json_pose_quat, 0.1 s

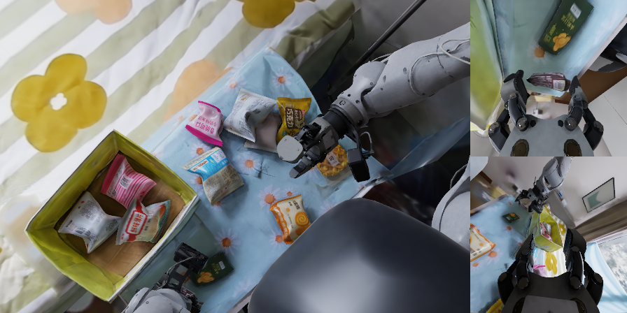R 264 -153 256, 0 100 -1, 58 1 82, 58. L 214 201 73, 0 -8 -100, -94 -34 3, 84. Camera 223 29 1179, 14 -12 -98, -66 -75 0
{"right": {"position": [0.264, -0.153, 0.256], "rotation": [0.214, -0.213, -0.677, -0.672], "gripper": 0.058}, "left": {"position": [0.214, 0.201, 0.073], "rotation": [0.034, 0.819, -0.572, 0.024], "gripper": 0.084}}

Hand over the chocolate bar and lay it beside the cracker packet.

{"right": {"rotation": [0.215, -0.213, -0.677, -0.671]}, "left": {"position": [0.211, 0.209, 0.059], "rotation": [0.016, 0.820, -0.573, 0.012], "gripper": 0.079}}
